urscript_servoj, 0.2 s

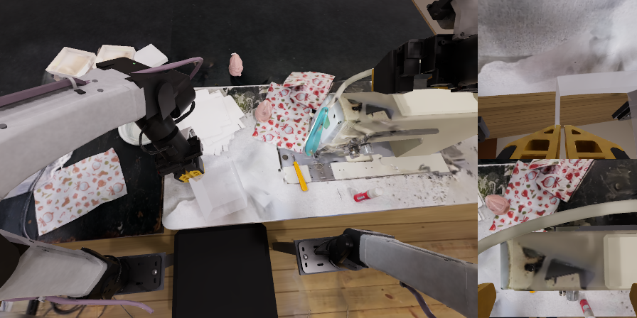R joints -13 78 98 -84 -6 -10, 277 -314 321, 47 0 -88, -1 -100 -1, 94. L joints -29 101 74 -75 27 -37, 201 73 115, -37 -30 -88, 23 -95 23, 2. Camera 53 3 568, 38 -7 -92, -8 -100 4
servoj([-0.2192, 1.3536, 1.7164, -1.4627, -0.0970, -0.1797]) # right
rq_move(0) # right
servoj([-0.5143, 1.7564, 1.2898, -1.3023, 0.4647, -0.6447]) # left
rq_move(251) # left

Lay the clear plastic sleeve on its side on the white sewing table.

servoj([-0.4306, 1.8410, 1.2679, -1.3593, 0.5599, -0.7096]) # left
rq_move(255) # left
